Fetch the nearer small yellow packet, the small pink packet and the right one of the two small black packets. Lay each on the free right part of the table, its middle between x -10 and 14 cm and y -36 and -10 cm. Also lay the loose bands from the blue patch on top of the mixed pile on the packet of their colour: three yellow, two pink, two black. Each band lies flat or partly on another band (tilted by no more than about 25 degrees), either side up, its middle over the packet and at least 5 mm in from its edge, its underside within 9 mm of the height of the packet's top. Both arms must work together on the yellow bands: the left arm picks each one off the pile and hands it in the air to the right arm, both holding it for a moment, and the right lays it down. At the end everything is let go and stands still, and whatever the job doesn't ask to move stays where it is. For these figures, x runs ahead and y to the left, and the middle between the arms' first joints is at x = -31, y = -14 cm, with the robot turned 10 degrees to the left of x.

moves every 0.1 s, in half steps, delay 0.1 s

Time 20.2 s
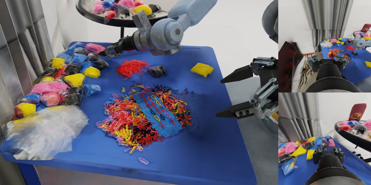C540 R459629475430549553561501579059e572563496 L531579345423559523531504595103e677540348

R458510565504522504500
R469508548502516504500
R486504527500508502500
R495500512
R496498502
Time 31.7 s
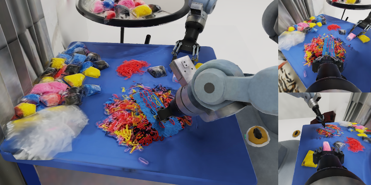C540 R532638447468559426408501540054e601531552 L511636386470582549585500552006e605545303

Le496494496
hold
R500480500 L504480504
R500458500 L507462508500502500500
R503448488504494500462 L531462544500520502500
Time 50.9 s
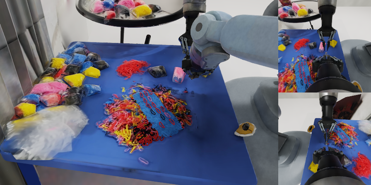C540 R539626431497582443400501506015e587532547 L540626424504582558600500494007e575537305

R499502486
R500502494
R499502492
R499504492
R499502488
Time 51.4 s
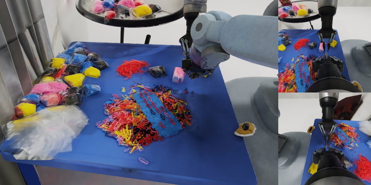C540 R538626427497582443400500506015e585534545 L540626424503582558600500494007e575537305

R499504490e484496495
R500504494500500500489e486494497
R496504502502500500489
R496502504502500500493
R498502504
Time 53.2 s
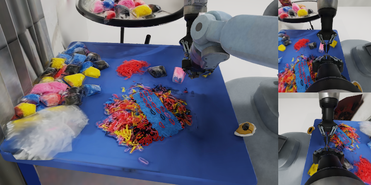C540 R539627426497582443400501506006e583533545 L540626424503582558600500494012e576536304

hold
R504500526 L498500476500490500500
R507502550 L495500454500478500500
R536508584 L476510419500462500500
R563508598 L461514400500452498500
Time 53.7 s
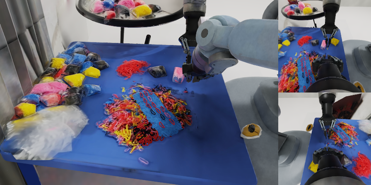C540 R540627436496582443400500506006e589528549 L537627416493581558600501510014e582533300

R575512603 L450522385500446498500
R569510591 L446520387500444500500
R548520563 L457522399500452498500
R533530540 L464518416500462498500
R515526515 L474512444500474500500
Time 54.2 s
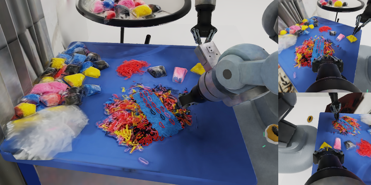C540 R554632456497582443400500506007e602517558 L523632389469582549584501554014e594525292

R507524510 L486506465500484500500
R500510498498500500510 L495502486500492498500
R502504498498500500510 L500500496
R502500498500500500508
R502500498
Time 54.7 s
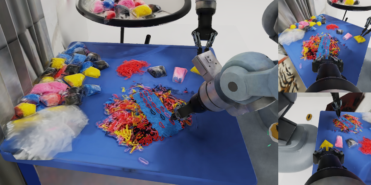C540 R554634457497582443400500506015e602517558 L522633385466582546581501558014e596523291

hold
hold
hold
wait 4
R500480502 L491504513
R498460502 L482508527
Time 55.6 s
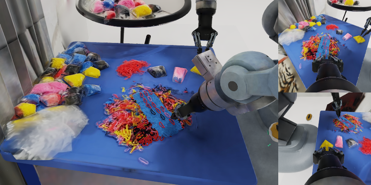C540 R555633457497582443400501506015e603516558 L522633386467582546581500558014e595525292

R485442519500500500514 L478508530
R476434532500500502514 L481508519
R474448534500502502510 L490510507
R482462523 L494512502
R491482513 L496510500
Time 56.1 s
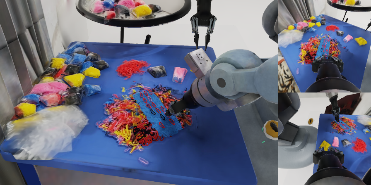C540 R552621463497582443400501507029e606509561 L518636391467582546581500558014e593529294

R492492505 L498506502
hold
hold
L500502500500500502490
L500502500500500502490
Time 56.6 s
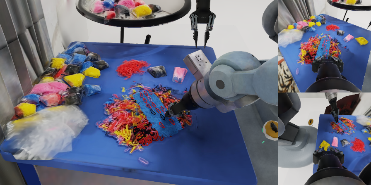C540 R552620463497582443400501507029e607507561 L518636391466582547581500558011e593530295

L500502500500500500494e490492499
Le490492499
L500500496
L500500494
L500500496
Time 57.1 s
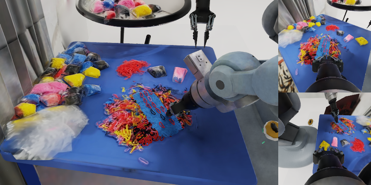C540 R551620463497582443400501507029e607507561 L518636391466582547581500558007e592529294

hold
hold
L502478504500502500500
L503456510500504500500
L514464561500520502500
L528482608500536502500
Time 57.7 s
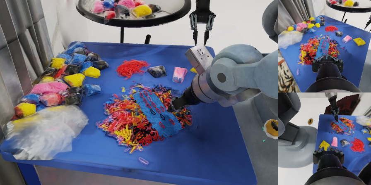C540 R551620463497582443400501507029e607507561 L521631398471582549587501550007e588531297

L540492640502542500500
L536494638502544500500
L538496638502544500500
L535498634500542500500
L535498630500542500500
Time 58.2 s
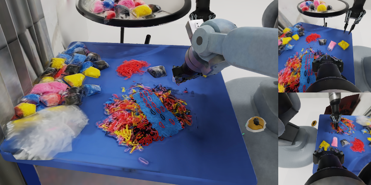C540 R551620463497582443400501507029e607507561 L531630429491582557599500517007e575541309

L531498624500540502500
L520512587500528502500
L512522559500520500500
L504528522498508500500
L497522508
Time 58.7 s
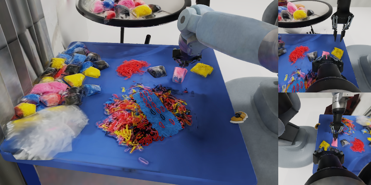C540 R551620463497582443400501507029e607507561 L536633450503581558600500494007e562547323

L498516498500500500509
L500506500500500500509
L500500500500500500507e488490501
Le488490501
hold
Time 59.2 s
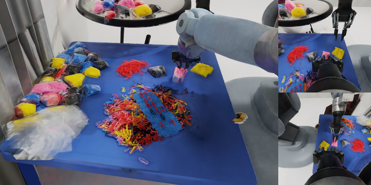C540 R551620463497582443400501507029e607507561 L536635450503581558600500494014e561547324

hold
hold
L495480492
L493460486500498500500
L464470446500488500500
L444492410500478500500
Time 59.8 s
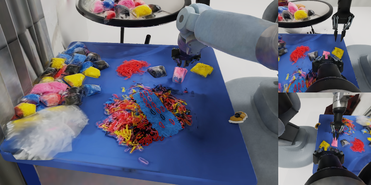C540 R551620463497582443400501507029e607507561 L531630443500581558600500500014e563542318

L430510381498472500500
L432508384500474500500
L428508383500472500500
L428512381498472500500
L441510396498476500500
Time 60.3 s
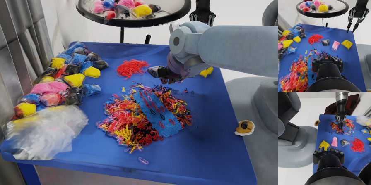C540 R551620463497582443400501507029e607507561 L516631416488581557598500521014e571536306

L448508411498480500500
L466506444500486500500
L477504463500492500500
L493502484
L495502492
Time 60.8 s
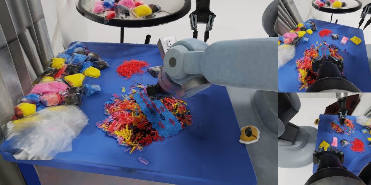C540 R551620463497582443400501507029e607507561 L508633403482582555595500531014e575532302

hold
hold
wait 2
L493502517
L486506533
L486508533
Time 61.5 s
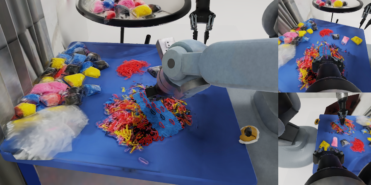C540 R551620463497582443400501507029e607507561 L507633406482582555595500531014e574533303

L489510521
L495512508
L496512504
L498510500
L500506500
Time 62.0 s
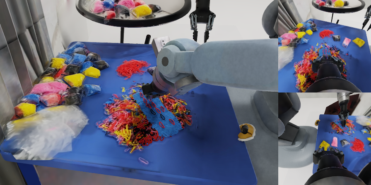C540 R551620463497582443400501507029e607507561 L505635409482582555595500531014e572535306

L500504502
Le492494501
L502502502500500502490e492492499
L502502498498500500490
L502502496498500500494
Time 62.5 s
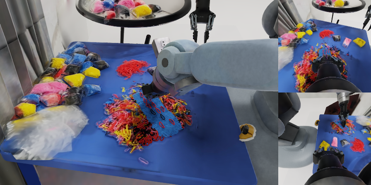C540 R551620463497582443400501507029e607507561 L505636409482582555595500532006e571535306

hold
hold
hold
L504478504
L509458507500502500500
L536462550502516500500
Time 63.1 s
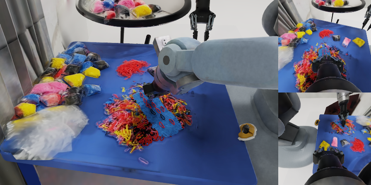C540 R551620463497582443400501507029e607507561 L507632411483582555596501530007e569535307

L562482584502526500500
L586494612502532500500
L590496614500534500500
L586496608500534500500
L579496601500532500500
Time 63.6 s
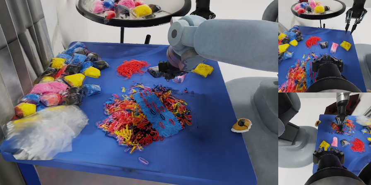C540 R551620463497582443400501507029e607507561 L525630433496582558600501505007e564538313

L557508572500522498500
L538520550500514498500
L513526517
L504522506
L500514498500500500509
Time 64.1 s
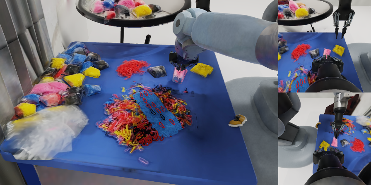C540 R551620463497582443400501507029e607507561 L533634444503582557600500494007e559542321

L502506500500500500509
L500502502500500500507
Le492492501
Le492492501
hold
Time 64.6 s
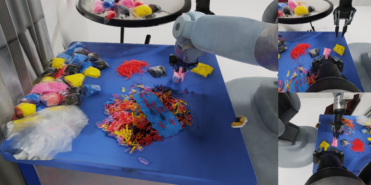C540 R551620463497582443400501507029e607507561 L533635444504582557600500494014e559542321

hold
L498478496
L497458490500498500500
L482470443500486502500
L471492404502478502500
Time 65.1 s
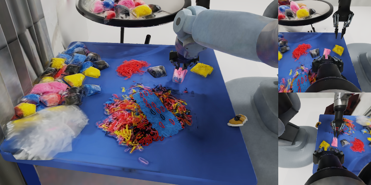C540 R551620463497582443400501507029e607507561 L531630437499581558600501500014e563537314

L469510372500474498500
L469506374500474498500
L465506370498472500500
L467508370498472500500
L469508374500474500500
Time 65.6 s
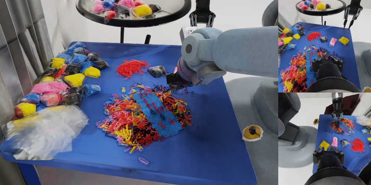C540 R551620463497582443400501507029e607507561 L523631406486581557597500523014e577527299

L469508374498474500500
L472508390498476500500e550472470
L478506411498482500500e543482479
L488506445500488498500
L492504465500492498500
